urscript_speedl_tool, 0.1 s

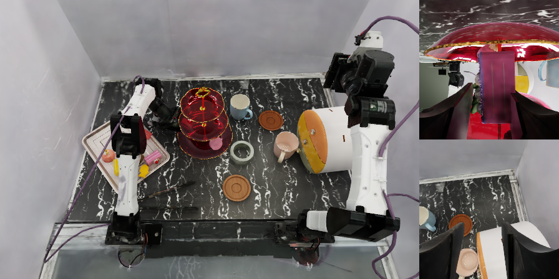R 366 556 543, 13 32 94, 99 0 -13, 48. L -119 881 576, 61 76 -25, 35 2 93, 39. Camera 965, -2 86 50, 100 3 0

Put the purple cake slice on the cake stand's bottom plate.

speedl(in_tool([0.000, 0.000, 0.000, 0.00, 0.00, 0.00]), a=5) # right
rq_move(125) # right
speedl(in_tool([0.029, 0.010, 0.039, 0.05, 0.27, 0.00]), a=5) # left
rq_move(255) # left
